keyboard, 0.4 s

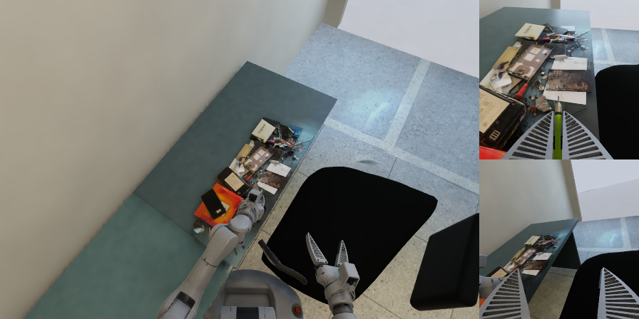R 288 1050 268, 2 38 92, 95 27 -13, 119. L 71 1232 513, 28 68 68, 92 -1 -38, 10. Camera 1279, -1 87 50, 100 1 0

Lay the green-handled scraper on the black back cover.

R> x1 L> a5 f1 s24 q2 x7
